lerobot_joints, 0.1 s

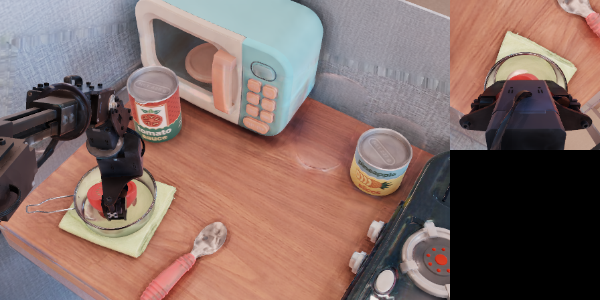R joints 25 20 20 1 49 75, 285 137 34, 1 0 -100, -78 -62 -1, 45. Camera 38 -186 610, 51 35 -79, 57 -82 0
{"j1.pos": 25.3, "j2.pos": 19.8, "j3.pos": 19.6, "j4.pos": 1.1, "j5.pos": 49.2, "j6.pos": 75.0, "grip.pos": 87}

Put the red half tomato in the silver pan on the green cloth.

{"j1.pos": 25.2, "j2.pos": 20.6, "j3.pos": 19.5, "j4.pos": 1.3, "j5.pos": 48.8, "j6.pos": 74.8, "grip.pos": 0}
